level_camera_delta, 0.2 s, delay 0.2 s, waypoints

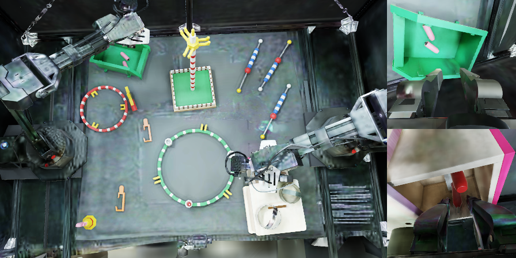R 265 962 78, 43 90 -2, 7 -1 100, 22. L -244 920 486, -41 87 25, -91 -42 -5, 25. Camera 1052, 0 98 21, 100 0 0

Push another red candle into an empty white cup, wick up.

R505510499499501500499 L499500499500500500502
